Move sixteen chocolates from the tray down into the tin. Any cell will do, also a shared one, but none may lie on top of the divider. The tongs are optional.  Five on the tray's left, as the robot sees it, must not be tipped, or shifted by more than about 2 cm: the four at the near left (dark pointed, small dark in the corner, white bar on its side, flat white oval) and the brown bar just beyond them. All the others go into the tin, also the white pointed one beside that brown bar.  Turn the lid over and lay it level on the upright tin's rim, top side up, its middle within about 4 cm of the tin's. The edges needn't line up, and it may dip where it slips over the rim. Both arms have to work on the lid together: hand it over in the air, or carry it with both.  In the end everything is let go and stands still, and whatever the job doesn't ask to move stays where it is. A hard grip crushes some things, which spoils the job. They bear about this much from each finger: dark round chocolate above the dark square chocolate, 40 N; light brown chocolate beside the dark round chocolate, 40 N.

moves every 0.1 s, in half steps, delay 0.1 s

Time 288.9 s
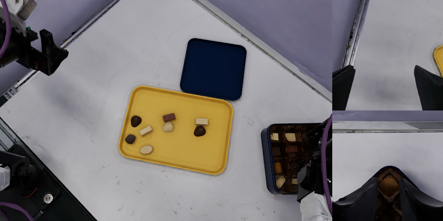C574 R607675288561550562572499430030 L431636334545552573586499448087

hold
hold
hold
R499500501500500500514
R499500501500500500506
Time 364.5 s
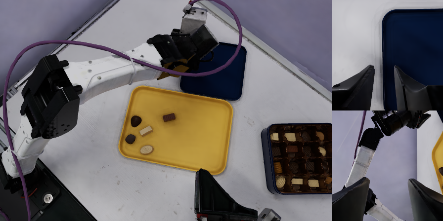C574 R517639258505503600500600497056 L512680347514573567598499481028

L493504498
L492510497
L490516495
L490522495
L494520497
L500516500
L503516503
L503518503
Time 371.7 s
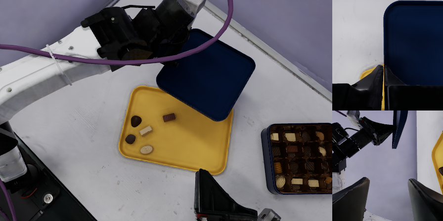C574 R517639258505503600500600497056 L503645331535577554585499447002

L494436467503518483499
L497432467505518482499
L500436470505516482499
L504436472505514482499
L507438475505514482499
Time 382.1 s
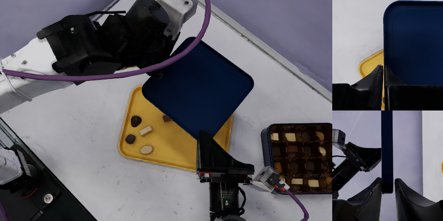C574 R518637278502502600497600498016 L500635321548573548576493435002

R504502504499502501492 L500506500
R504502504499502501493 L500506500
R503502503499502501493 L500506500
R503502503 L500506500
R504502504 L500506500
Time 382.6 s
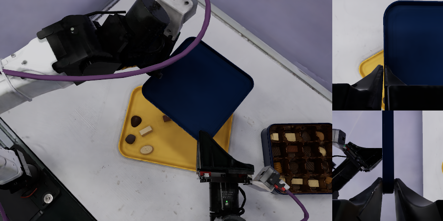C574 R518637278502502600497600498015 L500635321548573548576493435002

R504502504 L500506500
R504502504 L500506500
R503502503 L500506500
R503500503 L500504500
R503498503
R503498503
R503498503
R503498503
R503498503
R503498503
R503498503
hold
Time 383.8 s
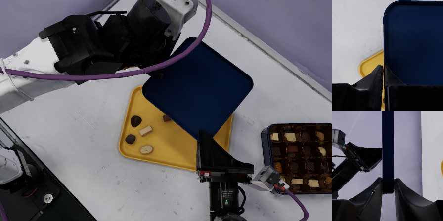C574 R518638278502503600497600497015 L500635322548573548576493435002

hold
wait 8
L499500499500500500521
L499500499500500500521
L499502499500500500517
R494494497
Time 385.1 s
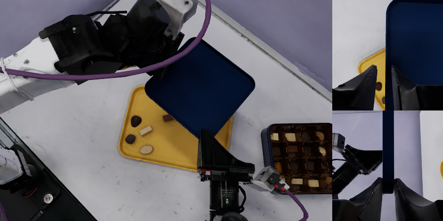C574 R519639279505504600496600496015 L500635321548573548577492436021

R492492497503494497490
R492492497503494497490
R492492497503494497490 L496500501
R492492497503494497490 L493474498
R492492497503494497490 L490446495
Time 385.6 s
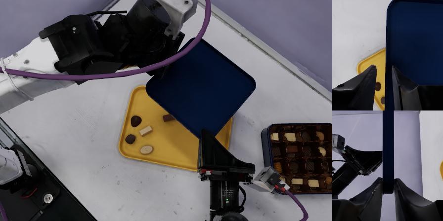C574 R519639279505504600496600496015 L500635321548573548577491436022

R492492497503496497490 L480424494
R494492497 L468426492501502507500
R502492496502504482490 L438464495497500514500
R509492495500508467490 L414494501495500518500
R514492492498514453490 L396520506497500517500
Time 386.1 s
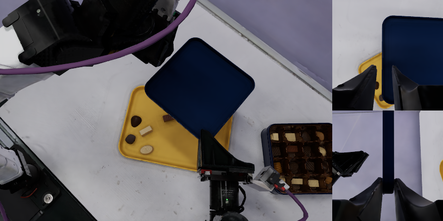C574 R519639279504504600498600496015 L499620321553569550576489436022

R520490492496518446490 L383520512501498513500
R523484490495522442490 L383518512507498507500
R525480488495522442490 L397512516513500502500
R526468487494524440490 L410518521516500499500
R527458488491524440490 L414522525517498498500
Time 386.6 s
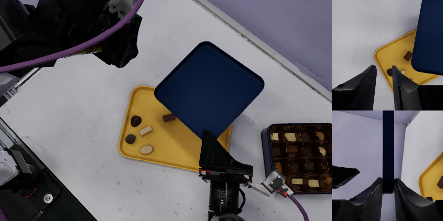C574 R521640278514505599525596491015 L480623322547572551579492439022

R529450490490524442490 L417522528519498496500
R530446488488524440490 L417522528520498498500
R530454486487524441490 L417518528521498497500
R532466484481526441490 L420518528521498497500
R529474484478526444490 L421520527520498498500
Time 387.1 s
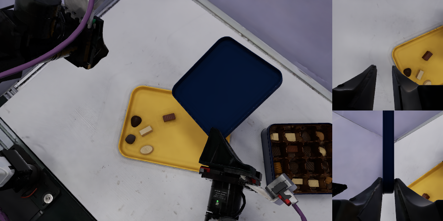C574 R525632278526503596553583483015 L463628326546566560582494443022

R532474484477526442490 L421522527520498498500
R530474483475526444490 L421524524518500499500
R533472480475526444490 L420526522517500498500
R533474480474526445490 L421526524517502498500
R533474480474524445490 L423528522516502499500
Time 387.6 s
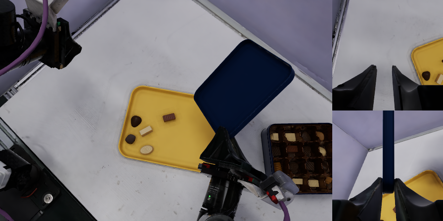C574 R529629278539505592573560466015 L446632330544558568586495448022

R533478480472524447490 L424528521514504501500
R532480479471524448490 L427528518514506501500
R532484479469524449490 L453522511510508502500
R532488479468526448490 L480516505508512503500
R533494480464526449490 L501510499506512503500
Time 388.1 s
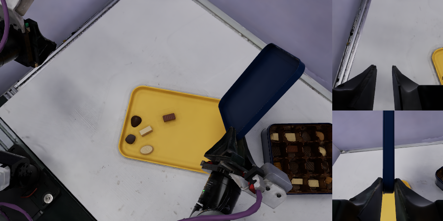C574 R534625276550504587582532451015 L431635334542553574588496453022

R532500481462526450490 L506512497504512504500
R532508484458526452490 L500516497501508504500
R532516484457526453490 L499518496500506506500
R530520483454524453490 L497518497500504506500
R530520483454524453490 L497518497500504506500
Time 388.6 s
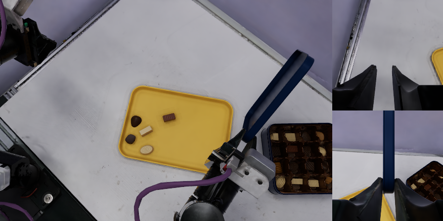C574 R538623275561503579579500439015 L432634335545551574586497450022

R530518483454524456490 L497518497500504506500
R529516484454524456490 L497518497500504506500
R528516483452524457490 L497518497500504506500
R528518483451524458490 L497518497500504506500
R526520481451524461490 L497516497
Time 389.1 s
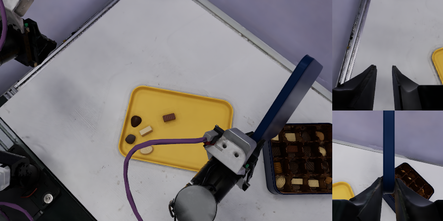C574 R543624273571504570567467434015 L431635334544551574586498449022

R528520483451524461490 L497508497
R526524481449524463490
R526524481449524463490
R526524481449524465490
R523522481449524465490
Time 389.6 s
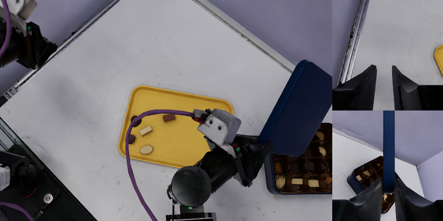C574 R548628272580505560550437440015 L431636334545552573585499448022

R525522480450524467490
R525526480450524467490
R528532480449524468490
R528532480449524471490
R531536480447524472490
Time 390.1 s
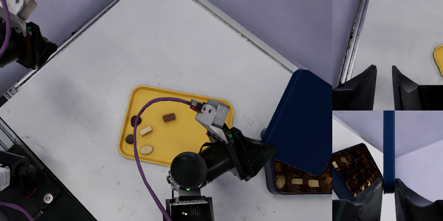C574 R551633271586505550530415457015 L431636334545552573585499448022

R529536479447524475490
R533546477447524475490
R538554476446526477490
R538568476444526478490
R536578475443526479490
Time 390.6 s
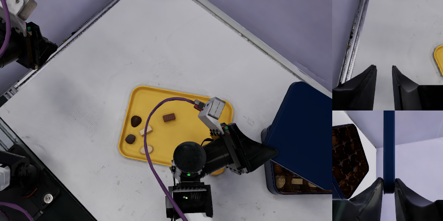C574 R555641270591506540514403481015 L431636334545552573585499448022

R532576476457520483490
R529568476471516489490
R525554477482512492490
R518538475487510495490
R517540474489510497490
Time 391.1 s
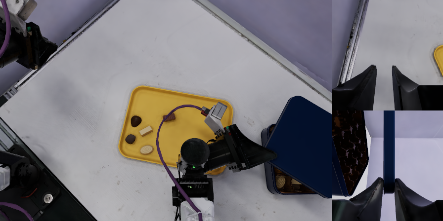C574 R559653269594505533506400499015 L431636334545552573585499448022

R514544474489508497490
R515550472487508498490
R515550472486508497490
R515546472486508499490
R514542474487508498490
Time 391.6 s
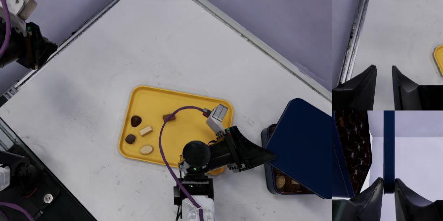C574 R560657269595504532505400498015 L431636334545552573585499448022

R514542474487506498490
R514544474487506498490
R514542474486506499490
R512534475486506499490
R511526476486506499490
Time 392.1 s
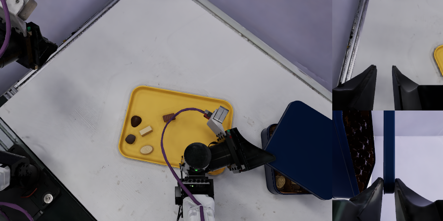C574 R561660269595504531505400498015 L431636334545552573585499448022

R508526476486506499490
R508526476486506499490
R508526476486506499490
R508526476486506499490
R508526476486506499490
R508524479487504498490
R506518483489504500490
R505510490494502500490
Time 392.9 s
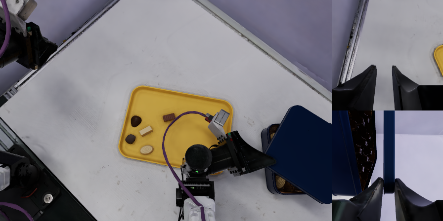C574 R561663267595505530504400502015 L431636334545552573585499448022

R502502496
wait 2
R500506497
R499510496
R499516496
R499520496
R500522497
R500520497
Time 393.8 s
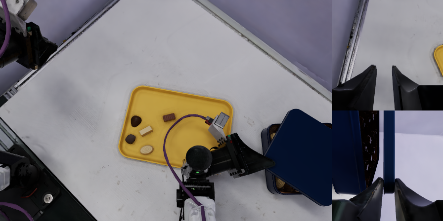C574 R562665266595505529504400504015 L431636334545552573585499448022

R499516499
R499516499
R499514499
R499514499
R499512499
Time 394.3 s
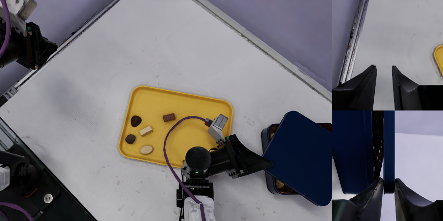C574 R562669266595505529504400504015 L431636334545552573585499448022

R499514499
R499516499
R499516499
R499514499
R499514499494500500490
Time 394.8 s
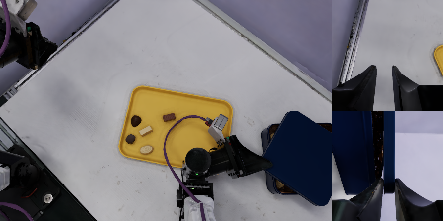C574 R562669266596504529504400501015 L431636334545552573585499448022

R499514499494500500490
R499514499494500500490
R499514499493500501490
R499512499492500500490
R499512499492500500490
